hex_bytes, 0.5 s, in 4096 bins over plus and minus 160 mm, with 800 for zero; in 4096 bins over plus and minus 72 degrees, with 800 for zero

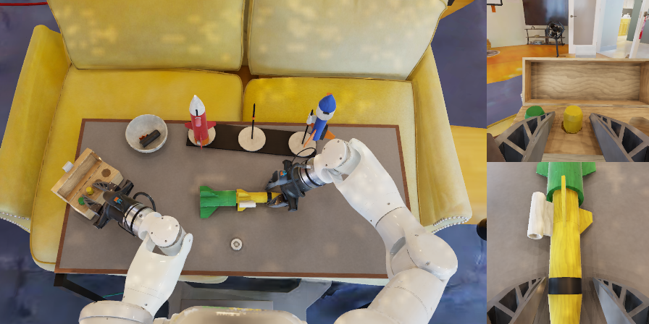R 100 1234 444, -60 80 -6, -6 3 100, 44. L -398 1181 435, -83 24 51, 52 1 85, 34. Camera 1459, 2 91 41, 100 -2 0

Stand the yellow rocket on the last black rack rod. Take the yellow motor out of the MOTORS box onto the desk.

8027FC8157FE7F77F7FFF80880D814800809809FFF
